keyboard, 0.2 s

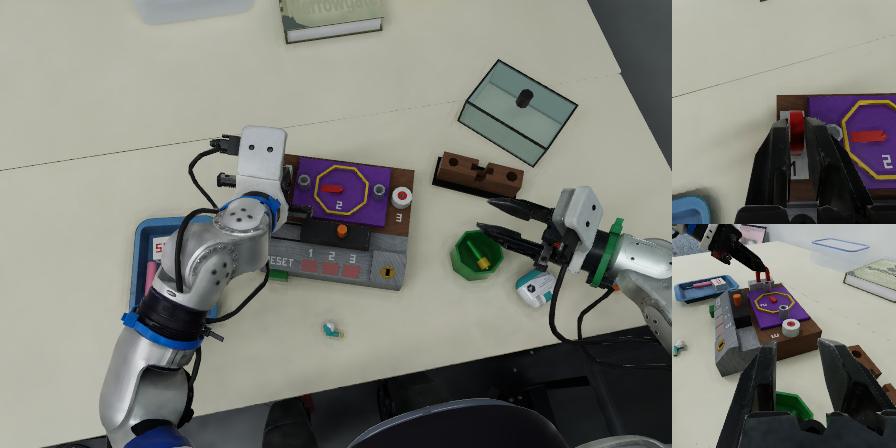R 185 561 218, -86 26 45, 46 0 89, 26. L -75 593 294, 12 64 76, 99 0 -16, 9. Camera 686, 0 94 35, 100 0 0

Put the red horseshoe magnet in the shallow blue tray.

L> r7 x9
